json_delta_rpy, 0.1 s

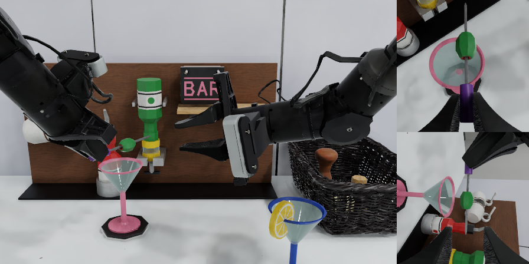R 398 37 180, 32 92 -22, 10 20 98, 30. L 382 168 162, 54 -36 -76, -60 -80 -4, 11. Camera -185 29 355, 96 -2 -28, -2 -100 0

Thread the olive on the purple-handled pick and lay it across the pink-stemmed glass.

{"left": {"position": {"x": 1.2, "y": 2.5, "z": -4.4}, "rotation": {"roll": 0.0, "pitch": -0.1, "yaw": 0.0}, "grip": 0.00}}
